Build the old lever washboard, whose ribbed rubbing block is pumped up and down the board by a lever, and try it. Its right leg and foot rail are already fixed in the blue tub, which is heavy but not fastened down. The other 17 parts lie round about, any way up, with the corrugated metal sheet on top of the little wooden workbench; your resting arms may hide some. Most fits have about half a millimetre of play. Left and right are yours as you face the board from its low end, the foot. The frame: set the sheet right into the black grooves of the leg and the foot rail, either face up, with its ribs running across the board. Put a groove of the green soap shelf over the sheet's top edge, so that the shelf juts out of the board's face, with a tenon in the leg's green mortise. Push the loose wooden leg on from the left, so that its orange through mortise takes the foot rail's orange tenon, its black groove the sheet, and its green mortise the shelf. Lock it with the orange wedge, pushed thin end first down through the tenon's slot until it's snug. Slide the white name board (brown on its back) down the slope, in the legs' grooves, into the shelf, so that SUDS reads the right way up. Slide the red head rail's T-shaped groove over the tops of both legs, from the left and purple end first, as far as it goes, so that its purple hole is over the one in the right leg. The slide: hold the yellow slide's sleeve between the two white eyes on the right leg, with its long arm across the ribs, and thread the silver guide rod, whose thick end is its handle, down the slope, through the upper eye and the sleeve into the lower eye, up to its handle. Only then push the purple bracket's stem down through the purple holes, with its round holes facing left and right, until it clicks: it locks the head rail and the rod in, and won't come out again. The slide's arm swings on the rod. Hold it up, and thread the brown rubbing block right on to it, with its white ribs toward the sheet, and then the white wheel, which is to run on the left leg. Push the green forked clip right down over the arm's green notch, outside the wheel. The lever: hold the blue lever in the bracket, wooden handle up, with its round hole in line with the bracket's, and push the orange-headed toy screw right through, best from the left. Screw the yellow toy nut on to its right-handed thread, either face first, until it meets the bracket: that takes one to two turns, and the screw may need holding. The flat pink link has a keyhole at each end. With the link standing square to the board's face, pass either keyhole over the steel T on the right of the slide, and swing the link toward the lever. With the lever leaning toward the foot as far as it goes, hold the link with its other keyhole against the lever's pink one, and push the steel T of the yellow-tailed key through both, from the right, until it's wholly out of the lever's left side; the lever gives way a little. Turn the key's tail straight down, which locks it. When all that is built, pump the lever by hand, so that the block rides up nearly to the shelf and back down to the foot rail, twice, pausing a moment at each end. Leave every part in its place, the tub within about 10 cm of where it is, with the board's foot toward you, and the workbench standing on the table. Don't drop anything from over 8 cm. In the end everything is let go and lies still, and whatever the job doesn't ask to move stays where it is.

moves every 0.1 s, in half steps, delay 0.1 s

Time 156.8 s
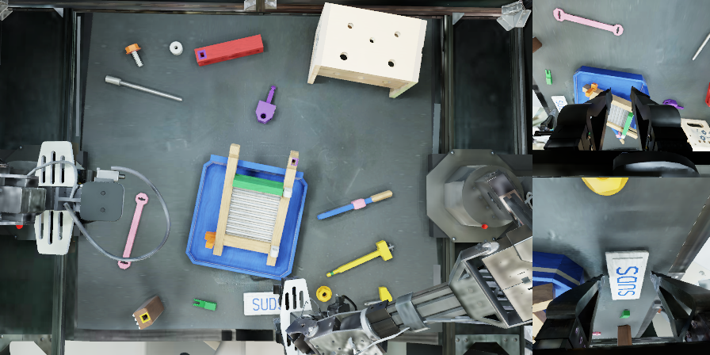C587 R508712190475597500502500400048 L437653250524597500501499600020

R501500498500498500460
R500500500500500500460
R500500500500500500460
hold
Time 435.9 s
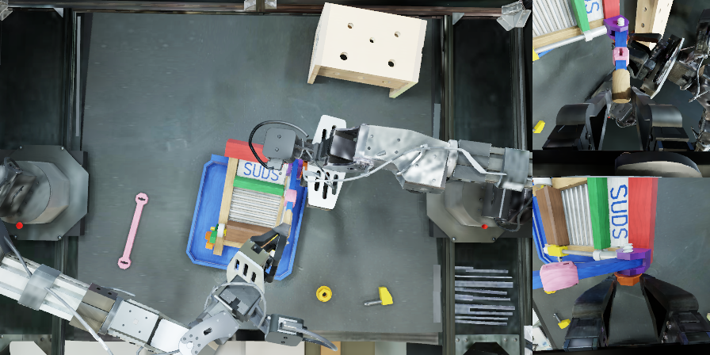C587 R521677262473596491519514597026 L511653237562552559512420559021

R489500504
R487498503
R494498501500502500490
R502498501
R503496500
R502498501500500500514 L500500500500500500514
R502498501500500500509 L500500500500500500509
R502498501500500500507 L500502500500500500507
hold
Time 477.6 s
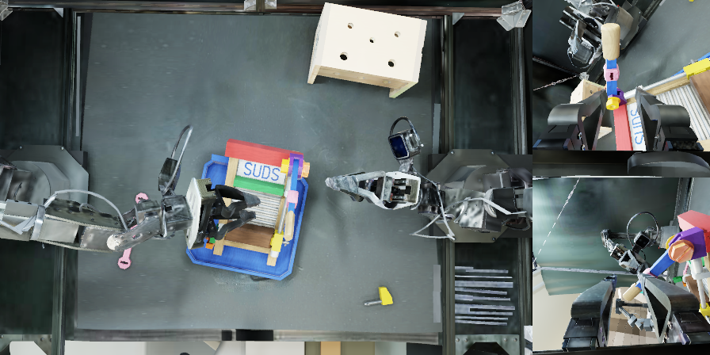C587 R528654256405476520475597501027 L498661244591539515476578442032

R485420477518504522500 L475490436497530500500
R485418477521508522500 L469492431497532503500
R483418476524512522500 L464498427496534505500
R484426479522510518500 L465500432499532504500
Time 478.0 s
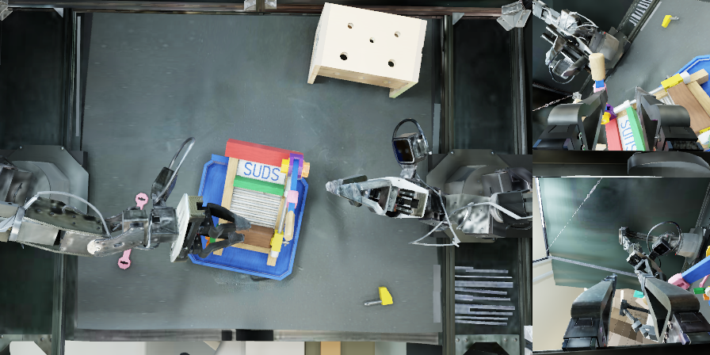C587 R526641252410462520465592516027 L493658232592539497466577446032

R485432480520512514500 L459506436496530507500
R483436483521516512500 L455510435497530510500
R484440479520516511500 L454512436496530512500
R482448480519516508500 L451516437496528512500
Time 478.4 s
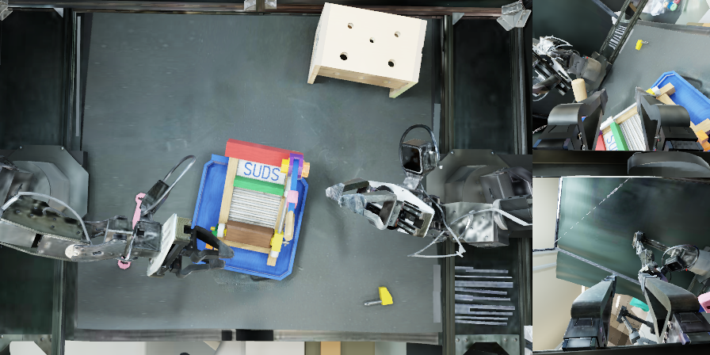C587 R524631250414454522462586532027 L485658221588542479453574452032

R483452483521518506500 L447518439496528515500
R483458483520518504500 L447520439495528516500
R483464483522520502500 L443524440498528519500
R484470482521520499500 L442526442499530520500
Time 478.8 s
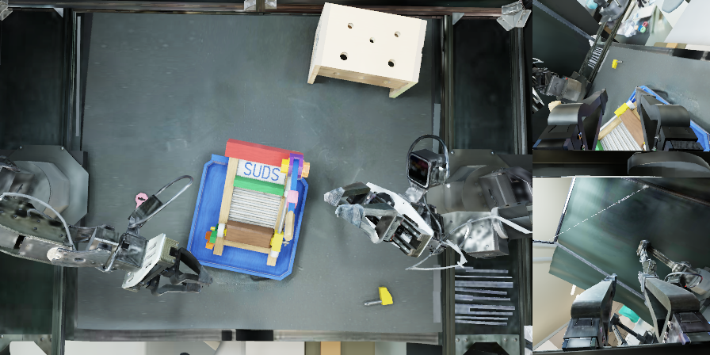C587 R522624248418449526466580549027 L475659211580546462441568457032

R482476480520518498500 L444528449505528517500
R480486481521518494500 L441534455509528518500
R480490481523520491500 L438540459510530519500
R482494480519516492500 L447538467509526518500
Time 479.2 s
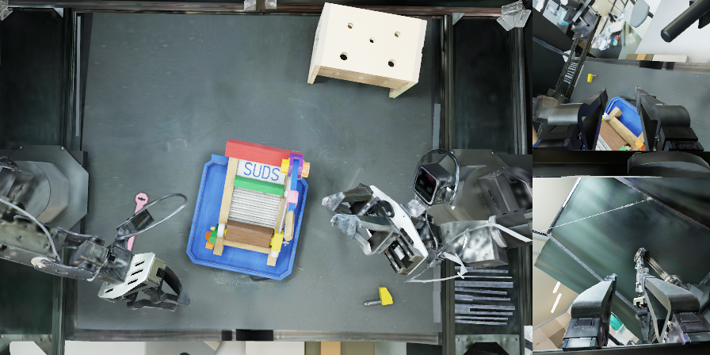C587 R520621246419449529477573564027 L464663202568555451428563471032

R481498479519516490500 L445544476512524520500
R481504476523518488500 L441552480518524522500
R482504480519514490500 L452546486515520520500
R484508479520514488500 L451550494519520521500
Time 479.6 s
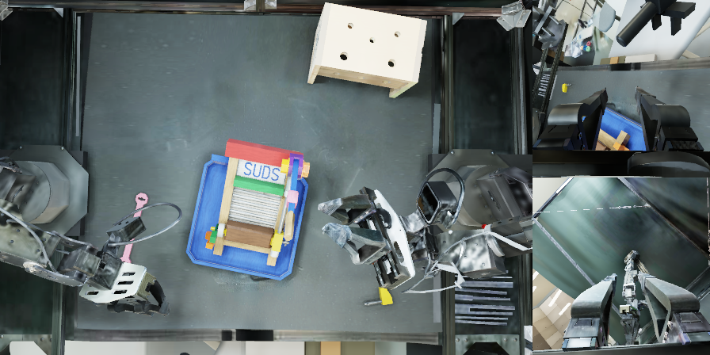C587 R519622243419451531489565575027 L455669198554565446419557488032

R482512478523518485500 L445560501521518525500
R485510477517512488500 L456550503518514522500
R486514476519512487500 L454554512522514523500
R485520477524514483500 L449562521527514527500
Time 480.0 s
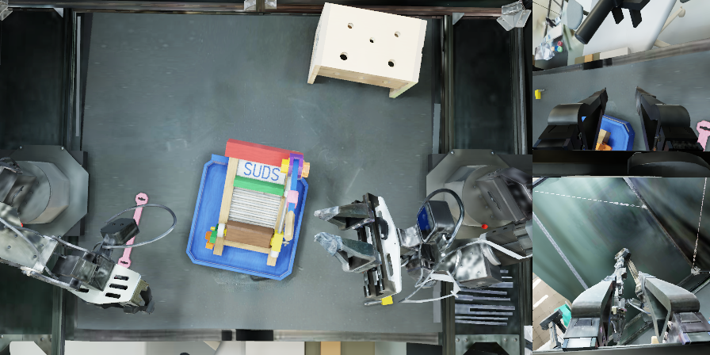C587 R517625241418454533503555584027 L446676199541576449413549502032

R486516479519512487500 L460554517521510522500
R488518477519510487500 L461554525525508523500
R487524474522512482500 L455562536530508527500
R488518477519508487500 L463552529525506523500
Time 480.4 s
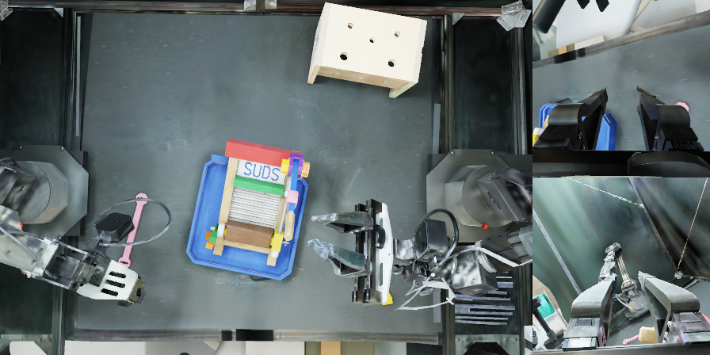C587 R516629239416458534516540590027 L439683204529587459408537514032

R489524476520508485500 L465550536527504524500
R490530474525512482500 L461554548533504527500
R491522477519508487500 L470546540525502523500
R493526474520506485500 L473542545528500523500
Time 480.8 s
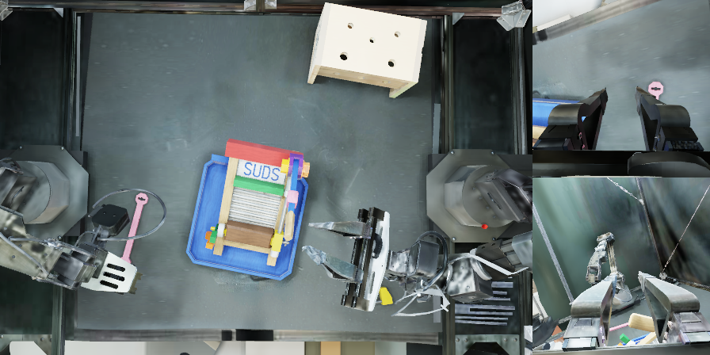C587 R516634235413463534526525593027 L433690210517594472405524522032

R493534474525510482500 L469546557534498525500
R493526477519506487500 L475538544528498520500
R495528475519506487500 L479536550529498521500
R495534475525508482500 L476540561535496523500
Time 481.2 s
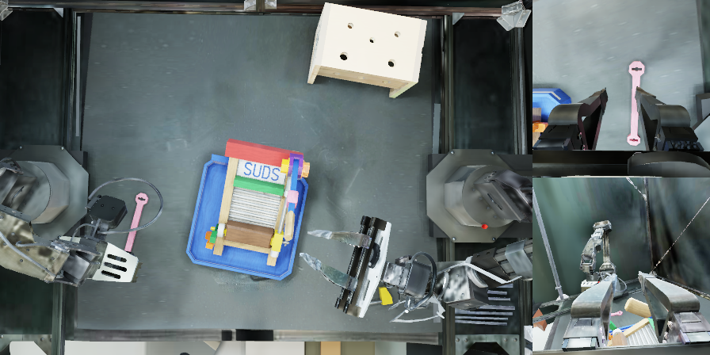C587 R515640233412468534533508594027 L429695218508599487404511525032

R495542468532508477500 L482530547528496520500
R498546465532506477500 L491518526515496513500
R499550466532506477500 L498510509505496507500
R499552466535506477500 L502506504503496505500
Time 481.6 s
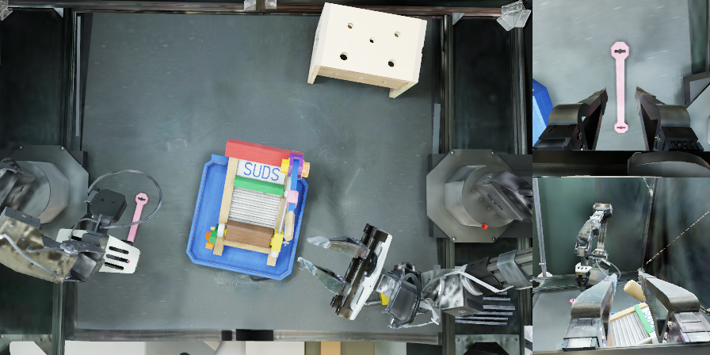C587 R516648229409475532537482591027 L427698224501600498404502526032

R501552467535506477500 L502506504502496504500
R502550466533504478500 L502506504502496504500
R504548467531502481500 L503504503
R504544470527502483500
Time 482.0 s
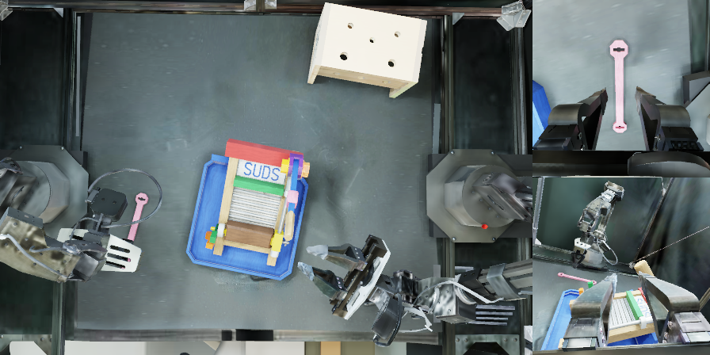C587 R517658224407482531536455582027 L427699224500600499403500525032

R505536475521502486500
R502528478518500491500
R501522480512498495500
R500518484508500496500
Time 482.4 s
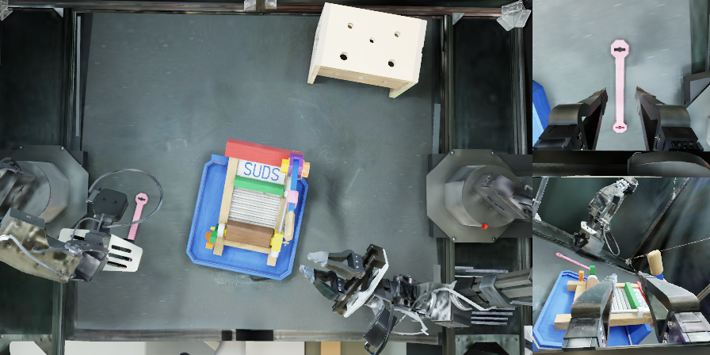C587 R518664222406485529532441574027 L427699224499600499403500525032

R501516486508500496500
R501514486505500497500
R500512484505498497500
R500514484505498497500
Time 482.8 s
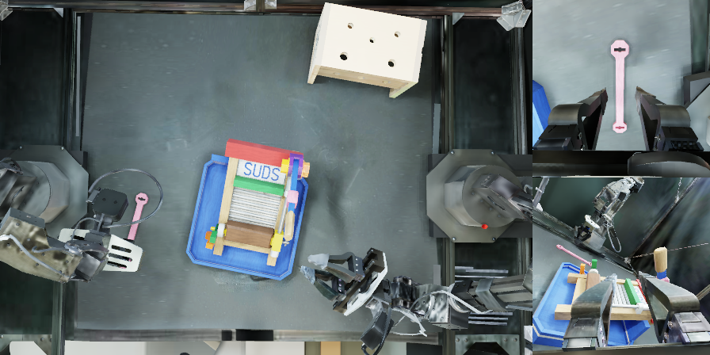C587 R519667221405487529530436570027 L427699224499600499403500525032

R499510486
R499506489
R498502490
R496500492
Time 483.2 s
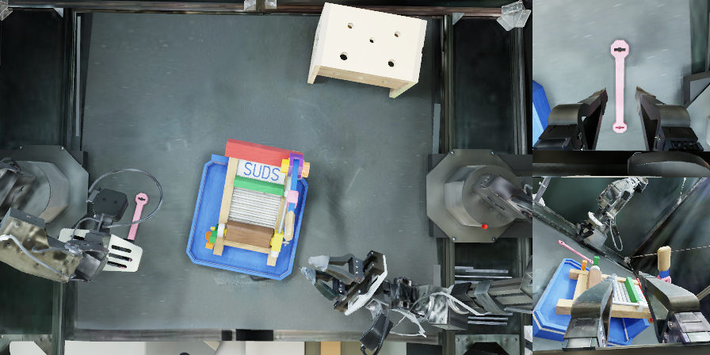C587 R519668220405488528529433569027 L427699224499600499403500525032

R496500492
R496500492
R496498492
R498498496
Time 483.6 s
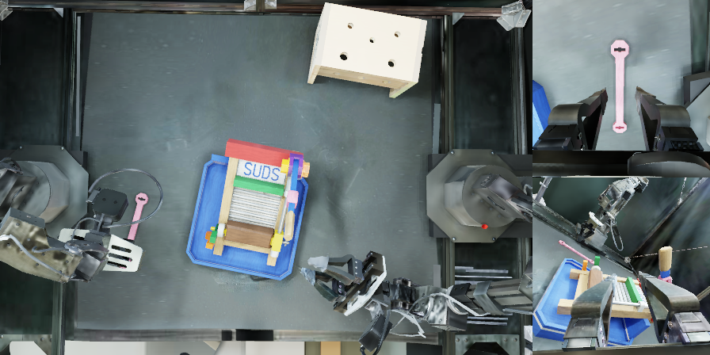C587 R519668219405488528529434569027 L427699224499600499403500525032

R498498496
hold
hold
hold
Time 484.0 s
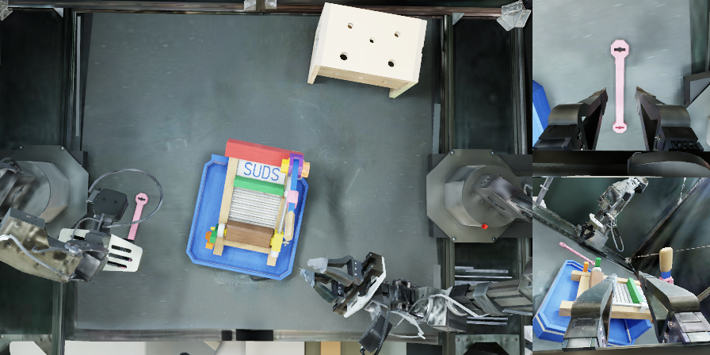C587 R519668219405488528529435570027 L427699224499600499403500525032

hold
L503522500
L503540500
L503548503
L498544506
L496530505
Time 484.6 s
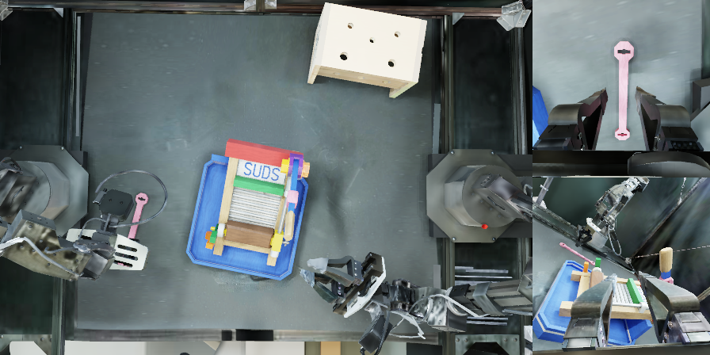C587 R519668219405487528529435570027 L428705224500600498403500524032

L493526505
L492524504
L492524504
L492522504
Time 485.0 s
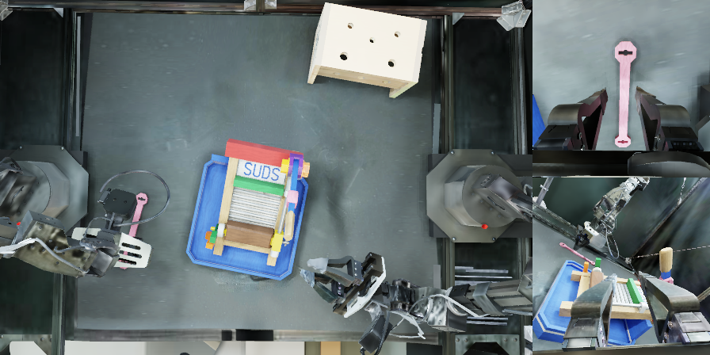C587 R519668219405487528529435570027 L428708224500600498403500524032

L492522504
L493522505
L493520505
L492514504
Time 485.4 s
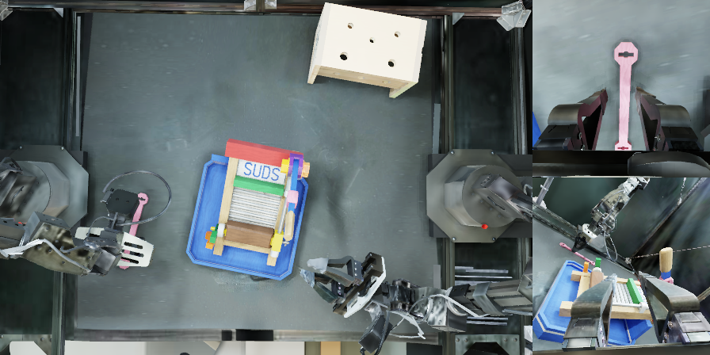C587 R519668219405487528529435570027 L429711224500600498403500524032

L491508505
L491506505
L492506504
L491504505
L492504504
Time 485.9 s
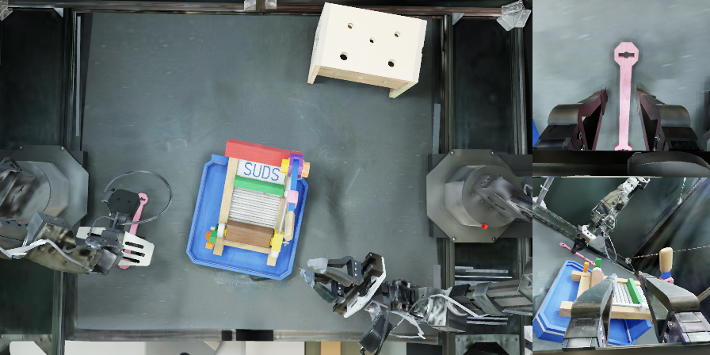C587 R519668219405487528529435570027 L428712224500600499403500524032

L493502502
L496502502
hold
hold
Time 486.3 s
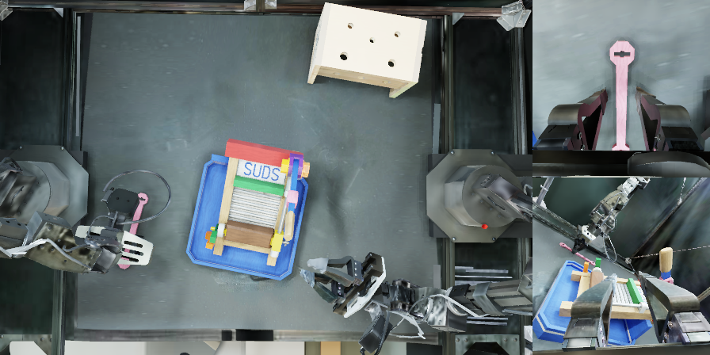C587 R519668219405487528529435570027 L428712224499600499403499524032

hold
L500498500502500501468
L500498500502500501468
L501498498500500500482
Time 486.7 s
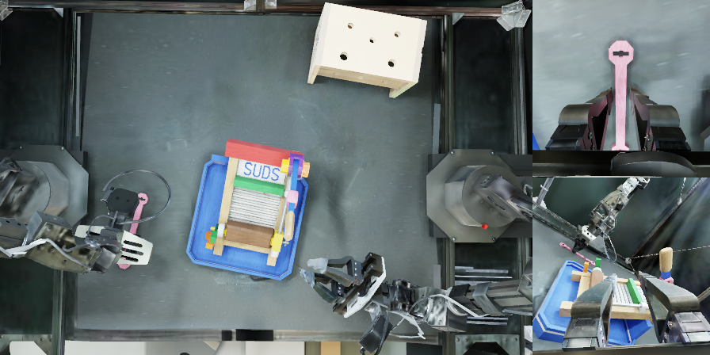C587 R519668219405487528529435570027 L427712225499600499403499525011

L503498497500500500490
L503498497498498499490
L503498497498498499490
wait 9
R470500502 L507474495498500499490
R440500500 L510450490495500496490
R441500506 L506452492
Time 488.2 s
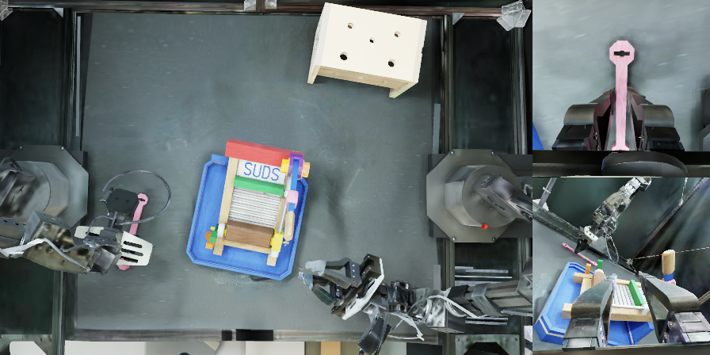C587 R515668217404487527528435571027 L428709224500600498403501524011

R434500508 L518452481491498492490
R427498505 L532450470486498486490
R435500504 L531456471486498486490
R462498508 L535458467483498483490
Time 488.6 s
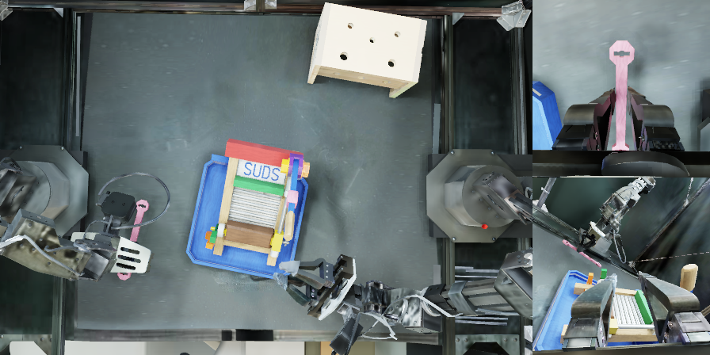C587 R504668218405488528529435570027 L433700219507599491403509521011

R485498503 L543456460480498481490
R496498502 L544458459480498481490
R497498500 L547454458478496479490
R497498503 L551448456476496478490
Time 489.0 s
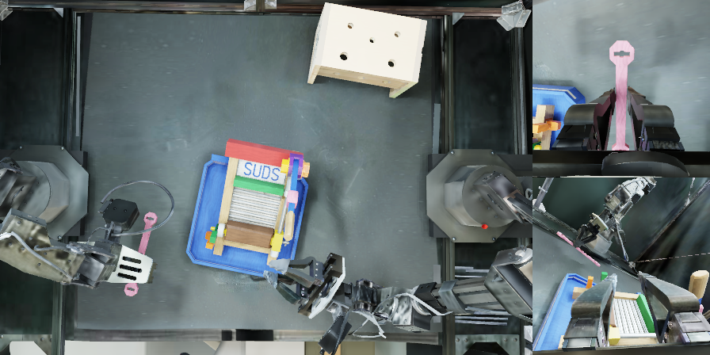C587 R502668218405488528529435570027 L439693213518596479404521517011

R497498503 L547450458479496478490
L549446460478494479490
L550442458476494478490
L547442461478494479490
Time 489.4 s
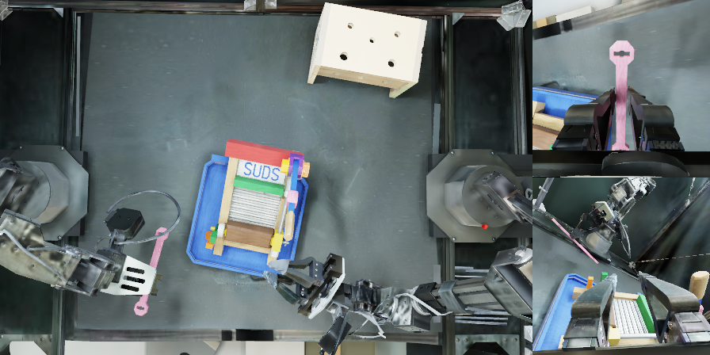C587 R502668218405488528529435570027 L447685205530590468407535509011

L549440462476496478490
L549436462476494478490
L546438465478494479490
L548434470476492478490
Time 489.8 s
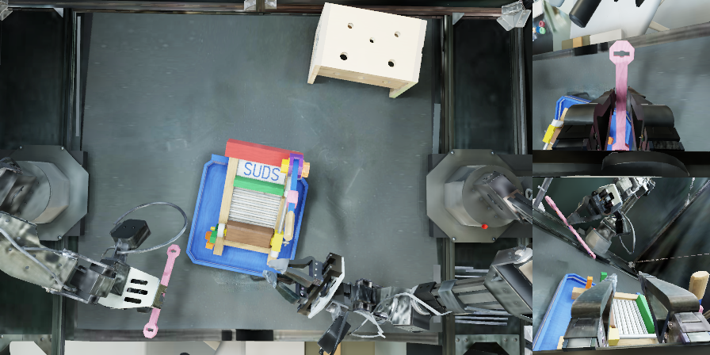C587 R502668219405488528529435570027 L455675199541581458411546500011

L550430471475490477490
L546432475478490479490
L546432478478490479490
L548428480476488478490
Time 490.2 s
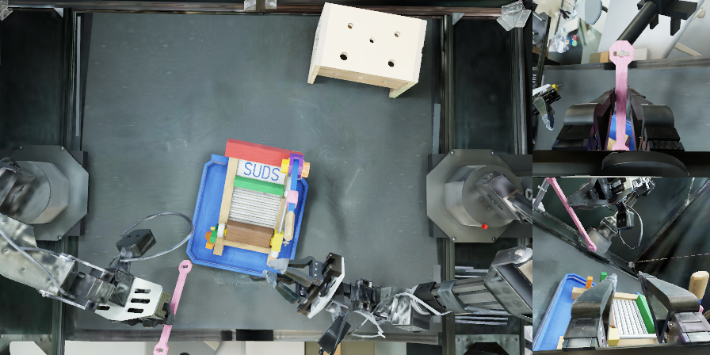C587 R502668219405488528529435570027 L462665194552569450417554487011

L545434483478490479490
L547430487476486478490
L552426491475484477490
L543438494480486481490
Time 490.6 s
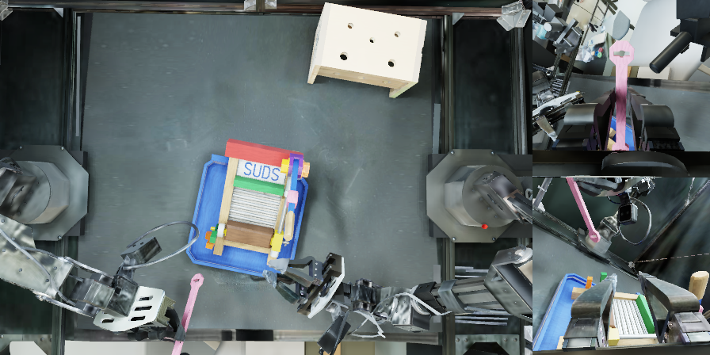C587 R502668219405488528529435570027 L470654191564555446425560472011

L549442504482482480490
L556440510483478476490
L546454510488484480490
L550464518492480478490
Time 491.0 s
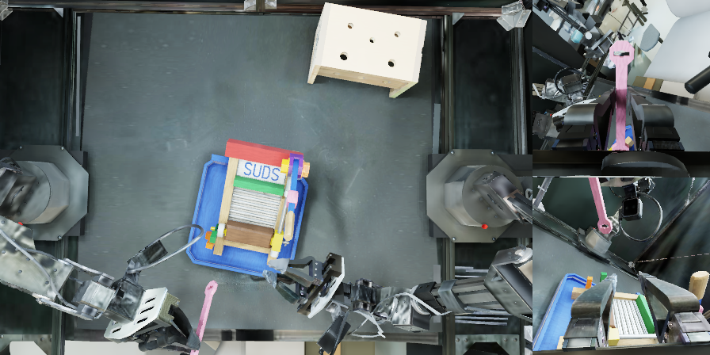C587 R502668219405488528529435570027 L477645192575541449436564458011

L560468528493474474490
L567484544493466474490
L564504555494460479490
L552538563494458492490
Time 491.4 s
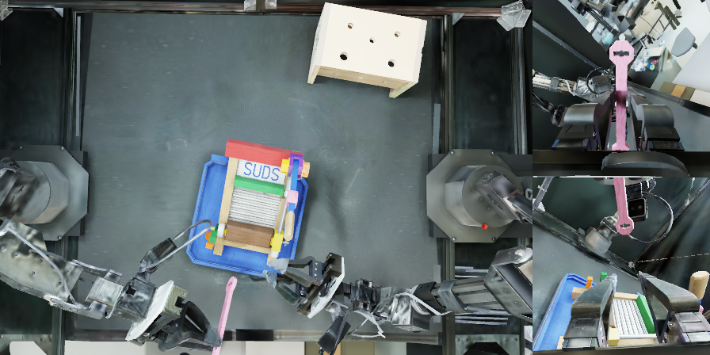C587 R502668219405488528529435570027 L488640198588526461454570445011

L537554562494462501490
L526556550497470503490
L516554541502476504490
L510550532503482505490
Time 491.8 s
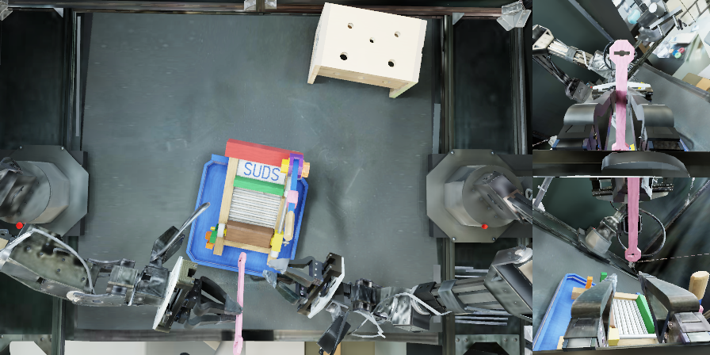C587 R502668219405488528529435570027 L493648207594525478466567434011

L505544525505488507490
L503538518506490505490
L502532517506492505490
L501530514505494504490
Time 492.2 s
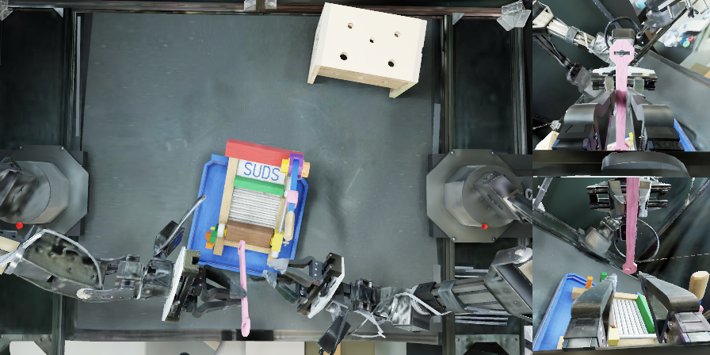C587 R502668219405488528529435570027 L494653210595528485470566431011

L501526514505494504490
L501526511505494504490
L500524513505494504490
L501524511506496502490
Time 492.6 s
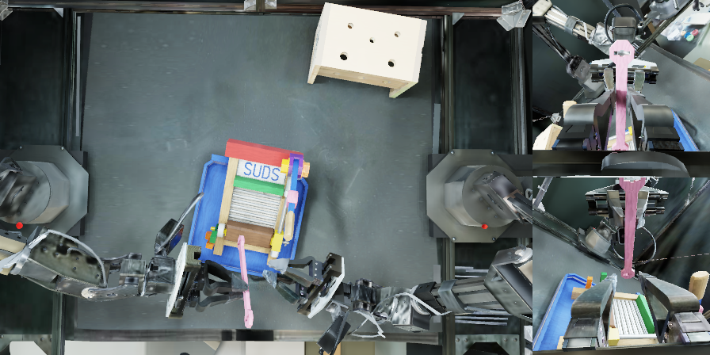C587 R502668219405488528529435570027 L495656212595529488471566430011

L499520507506498502490
L501514506
L499510504
L497510503
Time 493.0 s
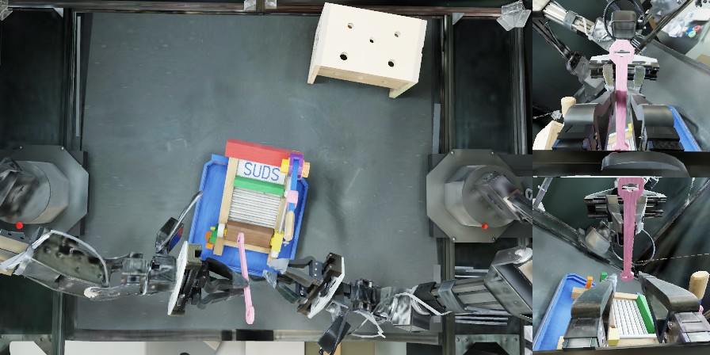C587 R502668219405488528529435570027 L495657213595530489471566431011

L497510503
L497510503
L499508502
L499506502
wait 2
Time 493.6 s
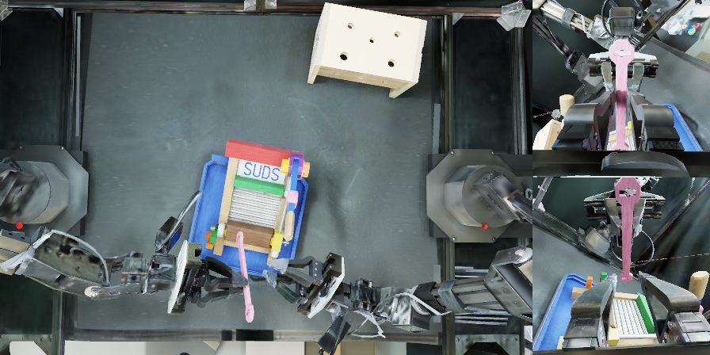C587 R502668219405488528529435570027 L494658213595531489471567431011

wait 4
R479496506
R463492514502500501500
R465494515
R469498513
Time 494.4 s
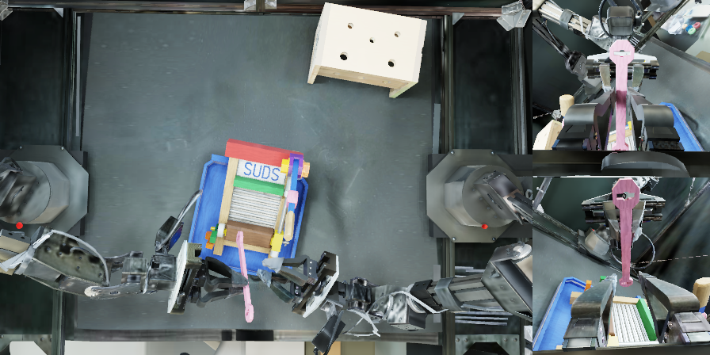C587 R498666221405487528530435570027 L494658213595531489471567432011

R471504507
R472506503
R479510504
R483510502
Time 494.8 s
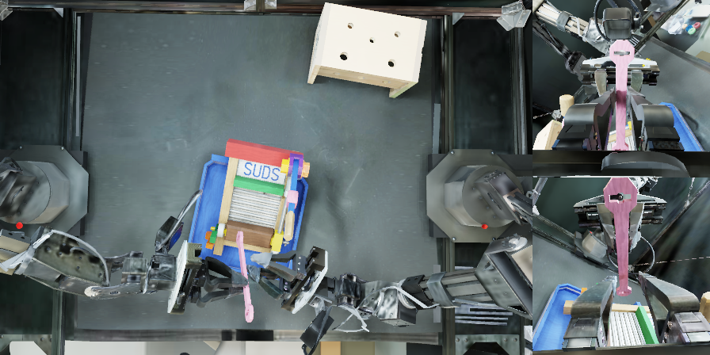C587 R493665222405486528530435570027 L494658213595531489471567432011

R483508502
R482510503
R482510503
R481510505
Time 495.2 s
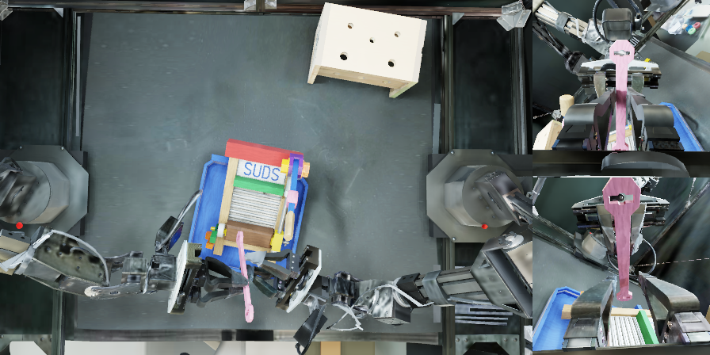C587 R491665223405486528530435570027 L494658213595531489471567432011

R487512503
R493512502
R496512499
R497512497
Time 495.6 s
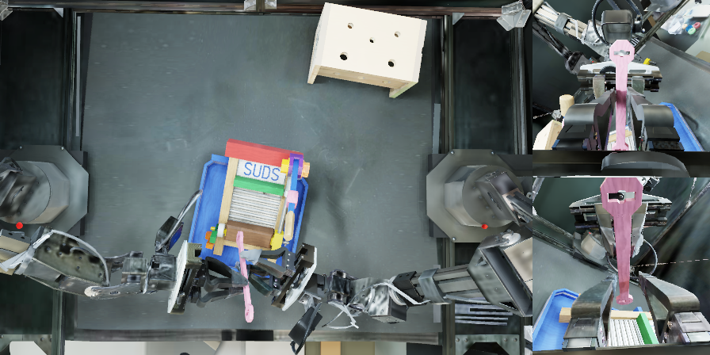C587 R490665223405486528530435570027 L494658213595531489471567432011

R497512497
R500508500
R498504499
hold
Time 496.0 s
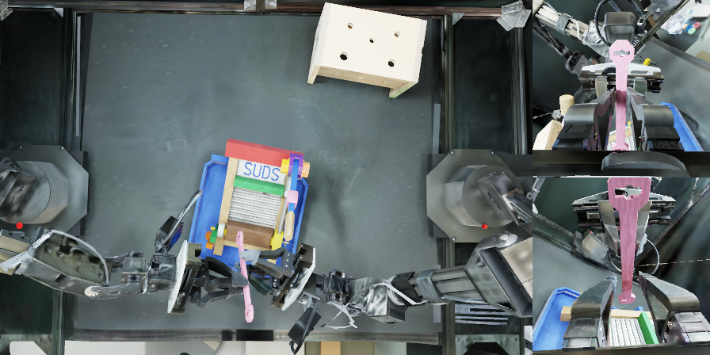C587 R489666223405487528529434570027 L494658213595531489471567432011

hold
hold
hold
R502500501502500501473
R502500501502500501473
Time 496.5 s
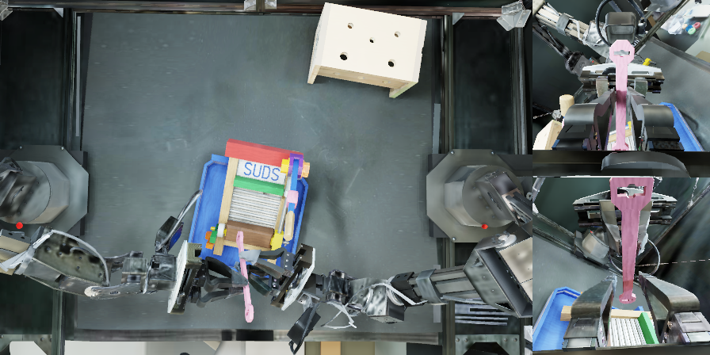C587 R489666223405487527529434570015 L494658213595531489471567432011

R502500501502500501486
R500500500500500500490
R500500500500500500490
R500500500500500500490
hold
R500500500
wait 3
L500500500500500500514
L500500500500500500510
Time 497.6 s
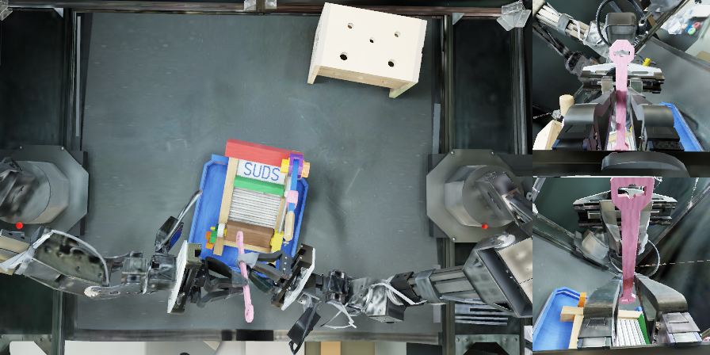C587 R489666223405486527529434569011 L494658213595531489471567432013

L500500500500500500508
L500500500
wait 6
L473490504
L444482508
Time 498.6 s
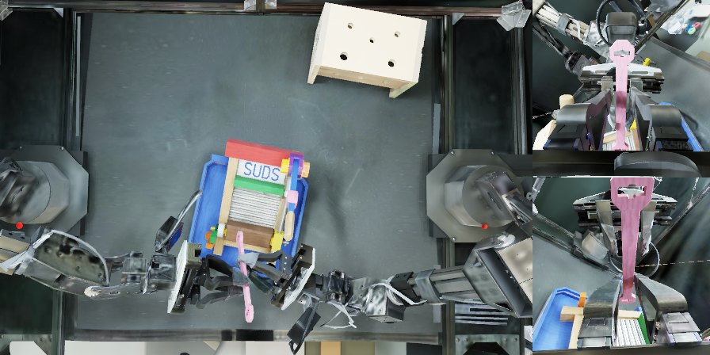C587 R489666223405486527529434569011 L493658214594531490471567432021

L442476507
L453474516508500494508
L463476529515500491508
R530494498494500498490 L484476536520500488500
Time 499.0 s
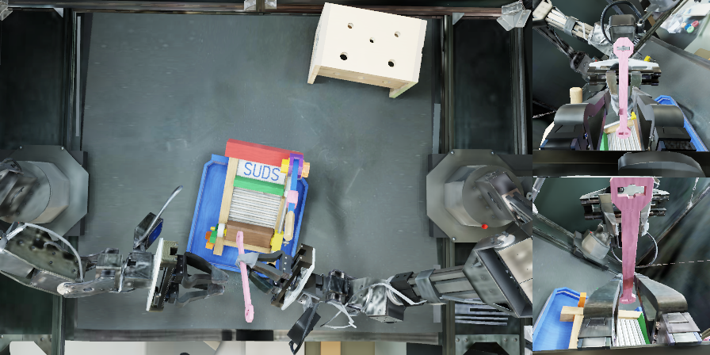C587 R489666223405486527529434569011 L485654216595529490472571435028

R560488500489500494490 L501480537523498488500
R582480495487498494490 L511486540526498487500
R567478488488496496490 L510490532520498491500
R567488490487498494490 L512490533520500491500
